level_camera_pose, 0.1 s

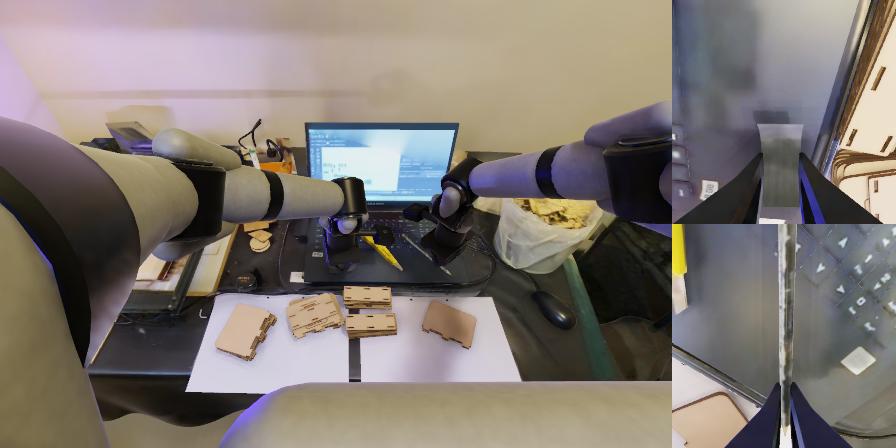R 227 594 455, 0 100 5, 77 -3 63, 5. L 9 599 449, 0 100 4, 15 4 -99, 21. Base. Camera 654, 0 72 70, 100 0 0
R557648364500600505577497563005 L502650362500600504515504401021 B500500500

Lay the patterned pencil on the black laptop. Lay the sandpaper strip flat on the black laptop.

R555649366500600506576496564001 L501650366500600505515505401018
